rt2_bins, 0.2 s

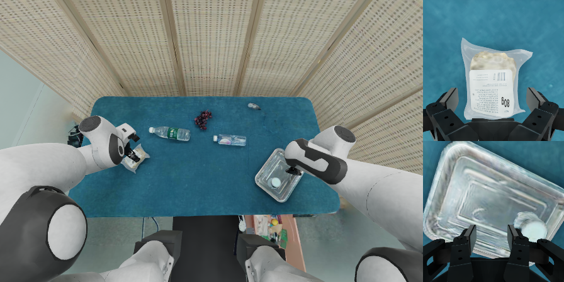R 424 -368 106, -8 9 -99, -97 24 10, 40. L 454 417 78, 0 0 -100, -60 -80 0, 85. Camera 216 20 891, 38 0 -93, 4 -100 2

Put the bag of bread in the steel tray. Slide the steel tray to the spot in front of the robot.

0 151 110 122 127 142 91 135 128 128 128 128 128 128 0
